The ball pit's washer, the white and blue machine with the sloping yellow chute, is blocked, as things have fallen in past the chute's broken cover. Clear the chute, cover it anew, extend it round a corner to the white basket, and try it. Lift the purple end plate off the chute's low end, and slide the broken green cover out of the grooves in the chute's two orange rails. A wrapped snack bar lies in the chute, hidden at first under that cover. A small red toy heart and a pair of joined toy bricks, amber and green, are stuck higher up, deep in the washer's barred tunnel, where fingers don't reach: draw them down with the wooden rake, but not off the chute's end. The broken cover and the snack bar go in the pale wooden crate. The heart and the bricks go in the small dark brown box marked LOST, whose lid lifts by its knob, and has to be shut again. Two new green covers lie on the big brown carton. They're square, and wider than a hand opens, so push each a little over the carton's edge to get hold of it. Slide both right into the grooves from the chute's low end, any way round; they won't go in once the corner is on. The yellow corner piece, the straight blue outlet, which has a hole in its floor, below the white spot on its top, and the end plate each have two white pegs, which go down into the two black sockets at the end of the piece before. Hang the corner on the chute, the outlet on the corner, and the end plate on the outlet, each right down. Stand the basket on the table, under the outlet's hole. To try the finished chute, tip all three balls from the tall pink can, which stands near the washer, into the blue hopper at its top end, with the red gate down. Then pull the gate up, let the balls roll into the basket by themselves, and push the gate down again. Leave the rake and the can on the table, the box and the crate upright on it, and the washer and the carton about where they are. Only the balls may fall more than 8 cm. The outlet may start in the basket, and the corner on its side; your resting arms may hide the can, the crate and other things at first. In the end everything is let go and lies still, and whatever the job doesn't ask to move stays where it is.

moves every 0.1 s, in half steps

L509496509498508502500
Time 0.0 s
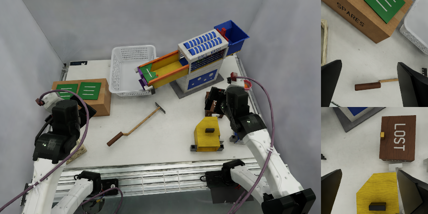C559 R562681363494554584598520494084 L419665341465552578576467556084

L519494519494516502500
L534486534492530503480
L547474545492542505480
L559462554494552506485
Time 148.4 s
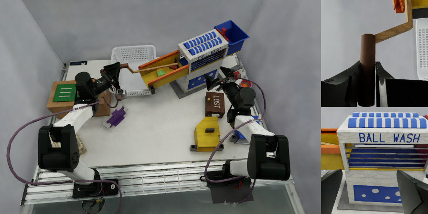C559 R560664395456477587590493544083 L454663402575500566494600506020

L485534483484498497490
L485534483484498497490
L485534483484498497490
L485534483484498497490
L485534483484498497490
L487530485486500499490
L493526492486500499490
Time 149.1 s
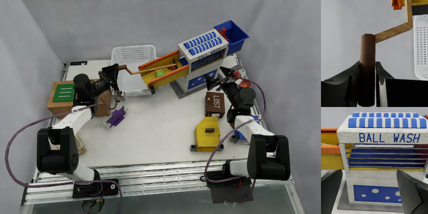C559 R560664395456477587590493544083 L452664401574501567495600504020

L498526498488502499490
L500526498488502499490
L500524500488502499490
L500526500488500499490
L500524500490502499490
L500524500490502499490
L500524498490502499490
L500524498490502501490
L502524500490502501490
L502524500490502501490
L502524498490502501490
L502524498490502501490
L502524500490502501490
L502524500490500501490
L502524500490502501490
R492494497494506498500 L500524500490502501490
R486488495488512497500 L502524498490502501490
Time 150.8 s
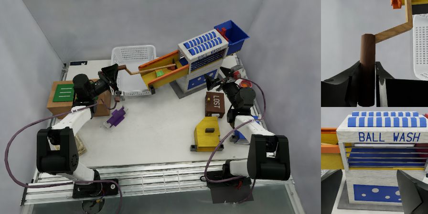C559 R560665395457479588590494543083 L452664401574501567496600504020

R483486487478520493460 L502524498490502501490
R481478477473526486460 L502524500490502501490
R494496472467532480460 L502524500490500501490
R502526468459536475460 L502524500490502501490
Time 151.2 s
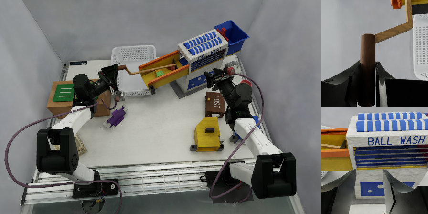C559 R554660391463488592593494536033 L452664401574501567496600504020

R512564469452536469460 L500524500490502501490
R516586467448536465475 L502524498490502501490
R520590467450534461500 L502524500490500501490
R520588465454532459500 L502524500490502501490
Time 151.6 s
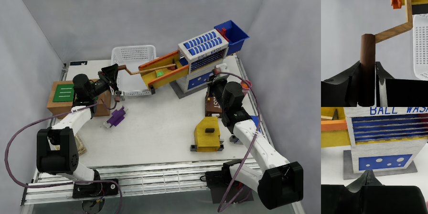C559 R553671386475515596596487526000 L452664401574501567496600504020

R520584469461528457500 L502524500490502501490
R520580473465526456500 L502524498490502501490
R517582481469524454500 L502524498490502501490
R515586487469524452500 L502524500490502501490
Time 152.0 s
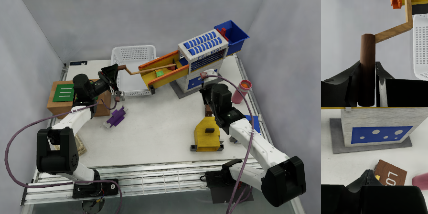C559 R553684382489536593594473521000 L452664400574501567496600504020

R513584491473522450500 L500524500490500501490
R512576493475520448500 L502524500490502501490
R510566497481518447500 L502524500490502501490
R508558501483518447500 L502524498490502501490
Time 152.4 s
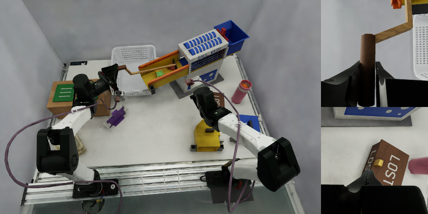C559 R552699380505550586586454522000 L452664400574501567496600504020

R506552502487516445500 L500524500490500501490
R506548504489516445500 L502524500490502501490
R506538506492514443500 L502524500490502501490
R503532510494512443500 L502524498490502501490
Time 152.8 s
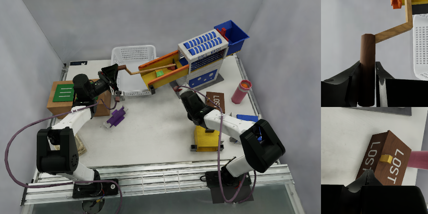C559 R551710380522554581573435524000 L452664400574501567496600504020

R501520516496512444500 L502524498490502501490
R501514520496510442500 L502524500490500501490
R498506524496510442500 L502524500490502501490
R498502528496508440500 L502524500490502501490
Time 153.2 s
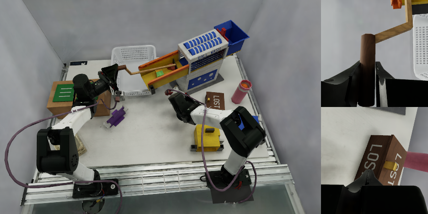C559 R548715384536550578555421525000 L452664400574501567496600504020

R498502530496508438500 L502524498490502501490
R500502532496508438500 L502524500490502501490
R507496520497508452500 L502524500490502501490
R513498515497508460500 L502524500490500501490
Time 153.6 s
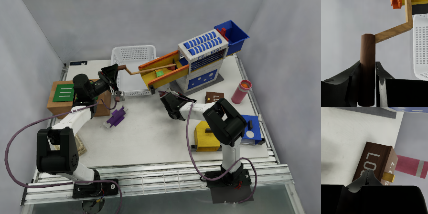C559 R547718389548543576536411527000 L452664400574501567496600504020

R517496511498506466500 L502524498490502501490
R517498515500506468500 L500524500490502501490
R515504513498506472500 L502524498490502501490
R515502509501506478500 L502524500490502501490
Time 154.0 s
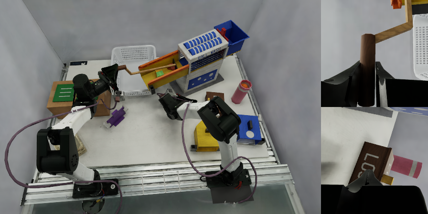C559 R548720390553540575526408530000 L452664400574501567496600504020

R515498509505506484500 L502524500490502501490
R520498507505506488500 L502524500490502501490
R522502505505506490500 L502524500490502501490
R524506502503506490500 L502524500490502501490
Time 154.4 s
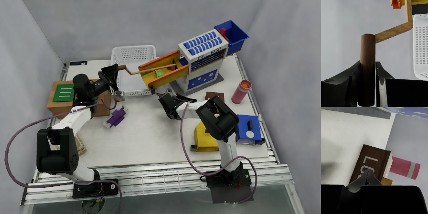C559 R548721392553538576524407529000 L452664400574501567496600504020

R522504497503506490500 L500524500490500501490
R520504493501506490500 L502524498490500501490
R523504491501506488500 L502522500490500499490
R523504491499506488500 L502522500490502499490
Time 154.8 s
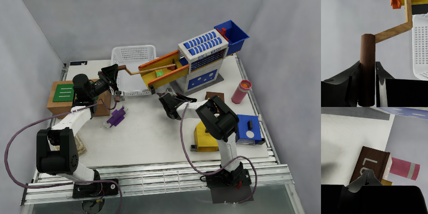C559 R548721392553537576524407528000 L452664400574501567496600503020

R523506489499506488500 L502522500492502499490
R523506489499506490500 L502522500492502499490
R523506489499506490500 L502522500492502499490
R523506489499506490500 L502522500492502499490
R523506489499506490500 L502522500492502499490
R523506489499506490500 L502522500492502499490
R523506489499506490500 L502522500492502499490
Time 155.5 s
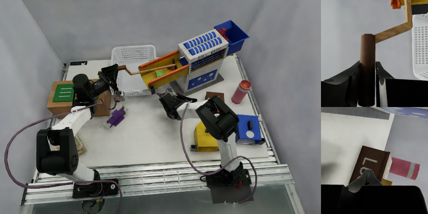C559 R548721392554536576523407528000 L452664400574501567496600503020

R521504491499506490500 L502522500492500499490
R512502495501504492500 L502520500492500501490
R506500498 L502520500494500502490
L502520500494500502490
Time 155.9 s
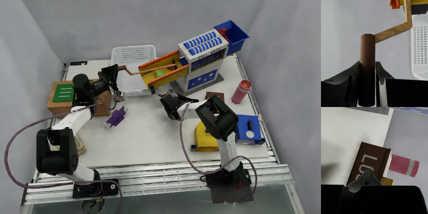C559 R550722391557535575521406528000 L452664400574502567496600502020

L502518500494500500490
L502518500494500500490
L502518500
L502518500
L502518500
L502516500
L502516500
L502514500
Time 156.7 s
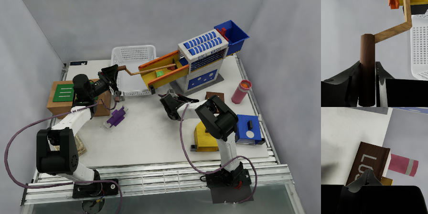C559 R551722391557534575520406528000 L452665400574502567496600502020

L502514500
L502514502
R508502499 L502514502
R516504497 L502512502
R524504496 L502512502
R528500500 L502512502
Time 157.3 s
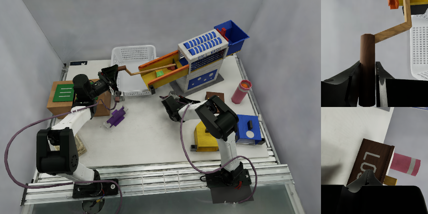C559 R554724390558534574518406529000 L452665400574502567496600501020

R526494504 L502512502
R522488505504498506500 L502512502
R520484507505498508500 L502512502
R515482509507496510500 L502512502
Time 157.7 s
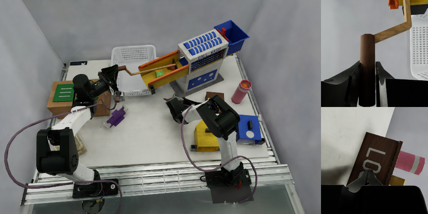C559 R559726388560534572516406531000 L452665400574502567496600501020

R511478511507496512500 L502510502
R507476512507494512500 L502508502
R503476512507496512500 L502508502
R501476512507496510500 L502508502
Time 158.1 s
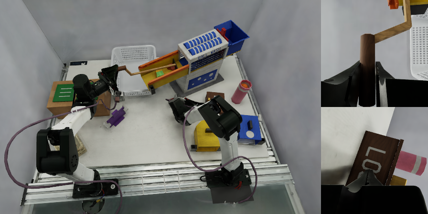C559 R561726388559534573517406530000 L452665400574502567496600501020

R501468512505498510500 L502508500
R501460510505498508500 L502508502
R501450510505498508500 L502508502
R501444508503498508500 L502508502
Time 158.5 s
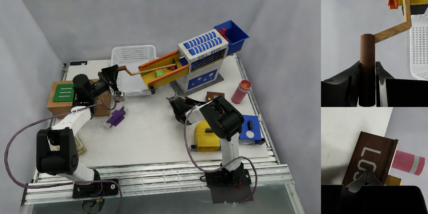C559 R561724389558533574518406528000 L452665400574502567496600501020

R502444506502498506500 L502508502
R502446504 L502508502
R512442503 L502508502
R520438503 L502508502
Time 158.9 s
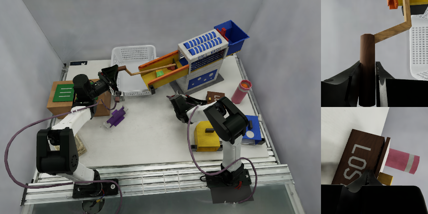C559 R562719389558534574518406529000 L452665400574502567496600501020

R536430502 L500506500
R550430499 L500506500
R565438494 L500504500
R573444493 L500504500
